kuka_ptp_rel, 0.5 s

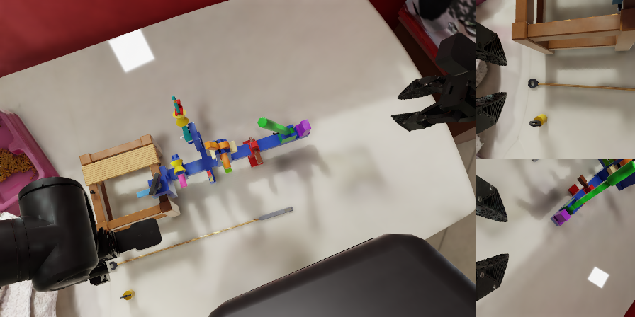R joints -93 -106 108 -130 -50 41 29, 323 -381 253, 31 32 -89, 74 -67 2, 43. L joints -110 47 -147 -135 69 65 6, 239 320 151, 0 23 -97, -100 0 0, 37. Camera 168 29 942, 23 -8 -97, -33 -94 0

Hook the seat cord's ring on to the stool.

R: PTP_REL {A1 -0.44, A2 -5.59, A3 0.47, A4 1.93, A5 -2.83, A6 -1.78, A7 -0.81}
R: GRIP(43.8)
L: PTP_REL {A1 8.90, A2 -2.46, A3 -1.95, A4 6.76, A5 -5.40, A6 -4.19, A7 2.38}
L: GRIP(38.3)
